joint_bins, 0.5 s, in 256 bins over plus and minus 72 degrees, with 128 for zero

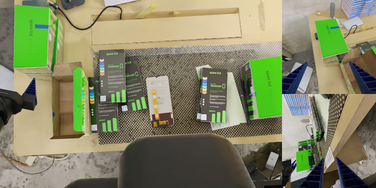R joints 35 -15 -11 -73 -125 71 -138, 117 -228 11, 78 54 -31, -26 -17 -95, 30. L joints 26 36 28 -141 55 60 97, 337 334 229, 77 -18 -61, -25 -97 -3, 103. Camera 133 20 1135, 15 -1 -99, -6 -100 0

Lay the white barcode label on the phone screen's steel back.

128 128 128 128 128 128 127 0 128 128 128 128 128 128 128 255
